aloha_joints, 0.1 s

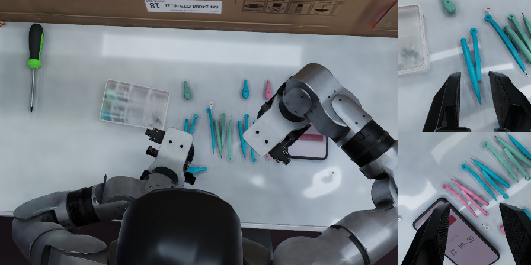R joints -61 -64 52 -9 3 -1 89, 226 -132 96, -20 18 -96, 71 71 -1, 46. L joints -24 39 -59 -38 -73 32 70, 213 25 28, 66 -23 -71, -32 -95 0, 25. Camera 74 -10 900, 18 1 -98, 4 -100 0
[-0.419, 0.684, -1.025, -0.656, -1.280, 0.551, 1.222, 0.31, -1.059, -1.109, 0.901, -0.158, 0.055, -0.009, 1.548, 0.56]

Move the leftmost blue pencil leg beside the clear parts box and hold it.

[-0.417, 0.677, -1.032, -0.629, -1.261, 0.542, 1.197, 0.30, -1.059, -1.109, 0.901, -0.158, 0.055, -0.009, 1.548, 0.55]
